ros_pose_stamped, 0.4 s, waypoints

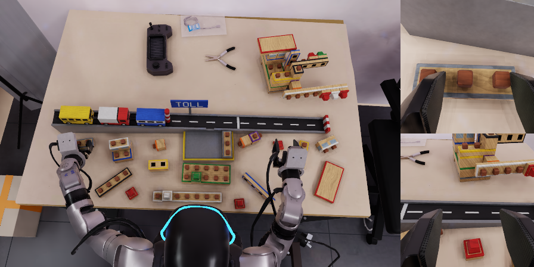R 341 -246 145, 96 1 -27, 2 -100 1, 50. L 339 421 30, 75 18 -64, 24 -97 0, 57. Camera 49 -6 985, 34 2 -94, 6 -100 0
right_pose: {position: {x: 0.3413, y: -0.2458, z: 0.1453}, orientation: {x: -0.795, y: -0.008, z: -0.606, w: 0.003}}
right_gripper: {position: 0.0504}
left_pose: {position: {x: 0.3391, y: 0.4205, z: 0.0298}, orientation: {x: -0.899, y: -0.109, z: -0.421, w: 0.049}}
left_gripper: {position: 0.0566}

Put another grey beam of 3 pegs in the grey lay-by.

right_pose: {position: {x: 0.3410, y: -0.2460, z: 0.1452}, orientation: {x: -0.796, y: -0.008, z: -0.606, w: 0.002}}
right_gripper: {position: 0.0515}
left_pose: {position: {x: 0.3413, y: 0.4158, z: 0.0285}, orientation: {x: -0.901, y: -0.103, z: -0.419, w: 0.045}}
left_gripper: {position: 0.0000}
